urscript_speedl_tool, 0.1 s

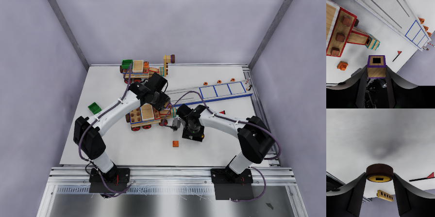R 175 903 370, 6 99 9, 21 -10 97, 51. L -1 760 481, 24 86 46, 61 -50 62, 31. Camera 960, -2 86 51, 100 2 0

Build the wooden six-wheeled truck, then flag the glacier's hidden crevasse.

speedl(in_tool([0.165, 0.075, -0.097, -0.62, 1.07, 0.07]), a=5) # right
rq_move(224) # right
speedl(in_tool([0.000, 0.000, 0.000, 0.00, 0.00, 0.00]), a=5) # left
rq_move(255) # left
